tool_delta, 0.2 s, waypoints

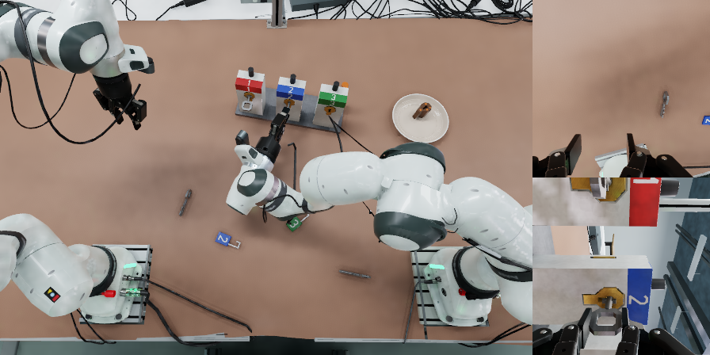R 48 916 527, 43 0 90, 1 -100 0, 35. L -394 777 423, -10 95 -30, 93 -1 -36, 52. Camera 1043, -2 95 32, 100 2 0

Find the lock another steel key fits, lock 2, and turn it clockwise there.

R504501510503500508465 L500500500500500500499
